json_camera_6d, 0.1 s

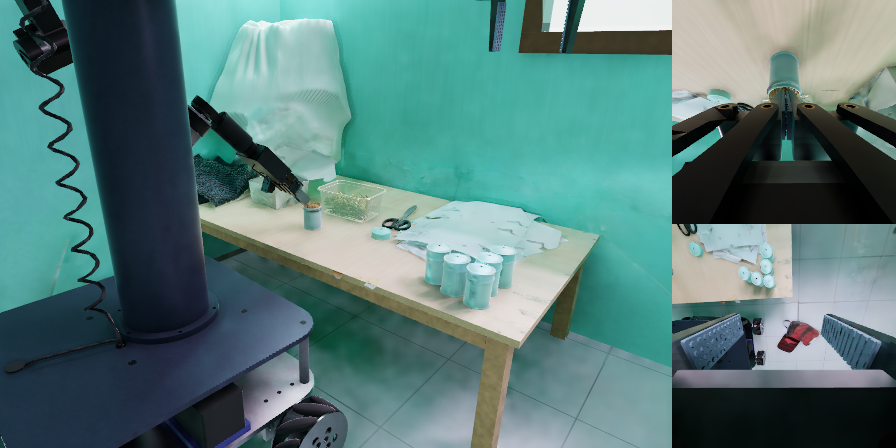R 252 -225 600, 1 92 40, 73 26 -63, 84. L -84 -65 1175, 53 50 69, -66 -27 70, 0. Camera 452, 0 -93 -36
{"right": {"position": [0.252, -0.225, 0.600], "rotation": [0.686, -0.293, 0.665, 0.727, 0.265, -0.633], "gripper": 0.084}, "left": {"position": [-0.084, -0.065, 1.175], "rotation": [-0.537, 0.824, -0.181, -0.657, -0.275, 0.702], "gripper": 0.000}}

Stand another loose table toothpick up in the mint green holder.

{"right": {"position": [0.252, -0.225, 0.600], "rotation": [0.687, -0.294, 0.665, 0.727, 0.266, -0.633], "gripper": 0.084}, "left": {"position": [-0.084, -0.063, 1.175], "rotation": [-0.536, 0.825, -0.180, -0.658, -0.274, 0.702], "gripper": 0.010}}
